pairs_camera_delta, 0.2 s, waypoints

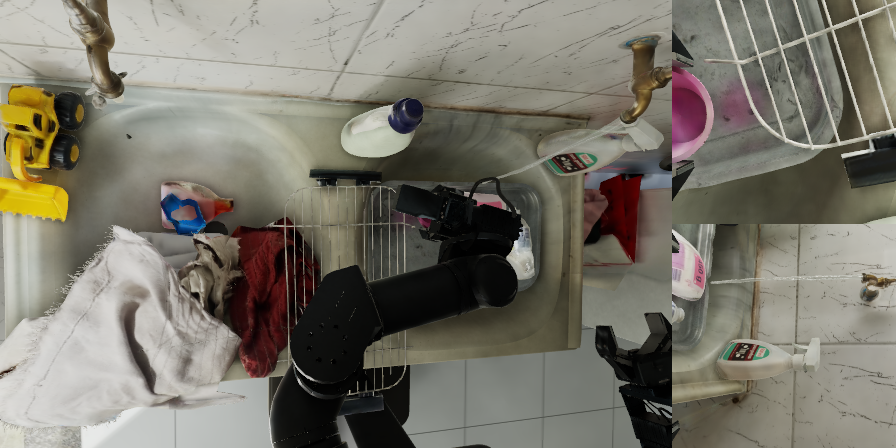R 532 161 665, -19 -96 19, 96 -15 22, 107. L 200 -23 757, -14 -9 99, 29 -96 -5, 70. Camera 717, 21 2 -98

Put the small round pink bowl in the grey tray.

L: position x=+0 y=+5 z=+21 rotation rx=-0.4 ry=+0.5 rz=-0.5 grip=-41
